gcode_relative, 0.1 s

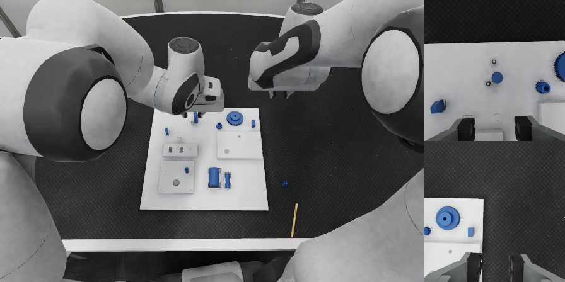R 501 -270 171, 0 0 -100, -15 -99 0, 25. L 510 -1 107, 3 -1 -100, -14 -99 1, 35. Camera -11 13 809, 51 -8 -86, -14 -99 0

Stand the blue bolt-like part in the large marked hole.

T1 G91 G1 X0.0 Y0.0 Z0.0 A0.0 B0.0 C0.0 S26.3
T2 G91 G1 X3.6 Y-1.1 Z-0.4 A-0.1 B0.1 C0.0 S36.8
